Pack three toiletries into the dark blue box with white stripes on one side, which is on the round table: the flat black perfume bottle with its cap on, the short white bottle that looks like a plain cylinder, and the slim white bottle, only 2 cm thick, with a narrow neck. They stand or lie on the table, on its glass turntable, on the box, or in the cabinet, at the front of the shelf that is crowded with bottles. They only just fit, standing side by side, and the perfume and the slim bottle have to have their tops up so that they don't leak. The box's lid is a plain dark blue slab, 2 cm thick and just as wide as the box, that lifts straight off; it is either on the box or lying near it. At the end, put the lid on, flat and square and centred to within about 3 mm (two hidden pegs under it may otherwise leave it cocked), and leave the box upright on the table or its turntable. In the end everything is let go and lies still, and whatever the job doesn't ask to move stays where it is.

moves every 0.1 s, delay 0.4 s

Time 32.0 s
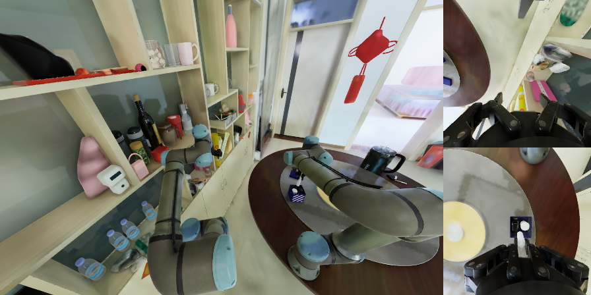C533 R624689423500600500401500515020 L471638435505587548401498515088

R498516500
R499516500
R500517500
R500516500
R498515501
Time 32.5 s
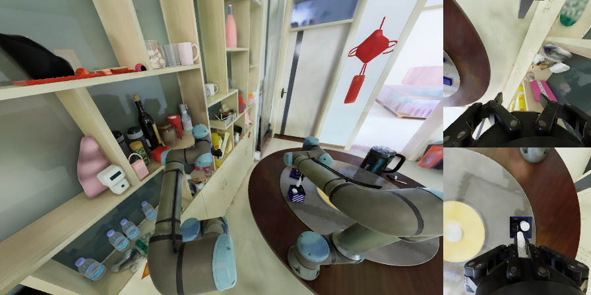C533 R624691423500600500401500514020 L471638435505587548401498515088

R497513501
R496512501
R495512501
R496520501
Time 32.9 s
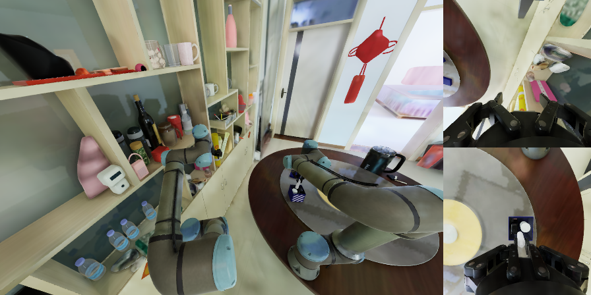C533 R624696423499600500401499514020 L471638435505587548401498515088

R498527501
R500529500
R500526500
R500520500
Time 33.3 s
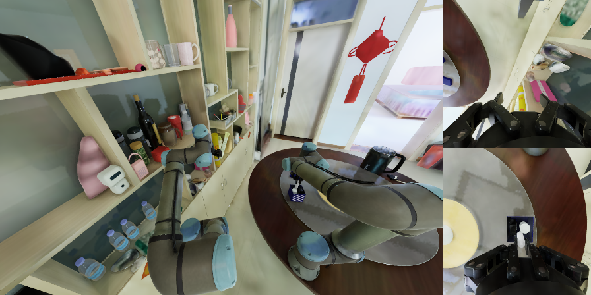C533 R622701424499600500401499514020 L471638435505587548401498515088

R499515500
R499507500
R499504500
hold
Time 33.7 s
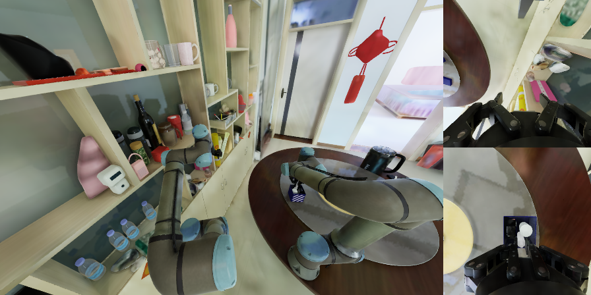C533 R622711424499600500401499514020 L471638435505587548401498515088

hold
hold
hold
R500500500500500500514
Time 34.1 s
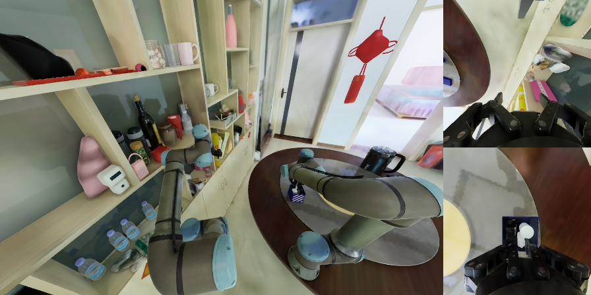C533 R622713424499600500401499514020 L471638435505587548401498515088

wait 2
R500499500500500500496
R500491500500500500490
R500483500500500500490
R500474501
